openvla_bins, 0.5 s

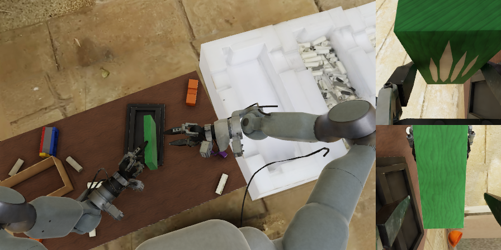R -67 45 1193, -98 14 13, -18 -43 -89, 86. L -129 74 1196, 65 -72 23, 17 44 88, 70. Camera 1447, 0 -30 -95

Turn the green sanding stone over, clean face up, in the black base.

109 131 133 127 125 125 217 128 128 128 128 128 128 71
